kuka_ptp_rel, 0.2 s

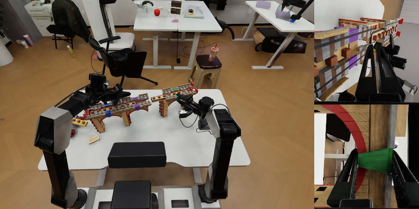R joints 1 122 -47 -73 43 -91, 474 -210 168, 70 71 -2, 2 1 100, 38. L joints -18 117 -98 15 -34 -66, 446 73 237, 50 -73 -47, 20 -43 88, 3. Camera -86 -54 804, 62 -4 -78, -4 -100 1

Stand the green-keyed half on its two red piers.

R: PTP_REL {A1 0.28, A2 -0.04, A3 0.26, A4 -1.04, A5 -0.33, A6 0.71}
R: GRIP(0.0)
L: GRIP(2.6)
